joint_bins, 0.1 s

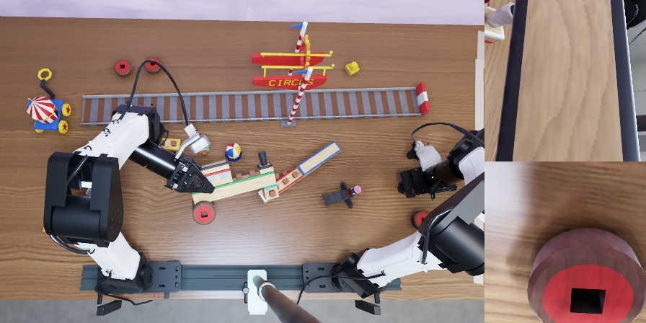R joints -44 107 64 -49 0 -52, 229 -463 34, -2 2 -100, 15 -99 -2, 79. L joints -7 109 63 -87 63 67, 202 79 156, -39 -85 -34, -47 -13 87, 31. Camera 40 21 912, 28 -2 -96, 0 -100 2

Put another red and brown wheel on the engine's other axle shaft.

128 129 127 130 128 128 211 128 128 128 128 128 128 0
